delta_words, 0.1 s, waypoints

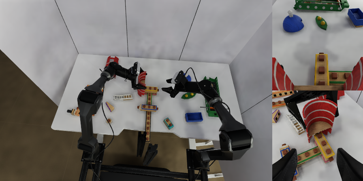R 174 777 474, -71 57 41, 50 0 87, 54. L 58 849 550, 86 51 -5, -7 3 -100, 94. Camera 993, 1 87 49, 100 -1 0

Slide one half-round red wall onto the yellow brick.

R right 0 tipaway 0 open 1 L right 2 up 2 near 4 tipnear 1 cw 1 tipright 1 close 41
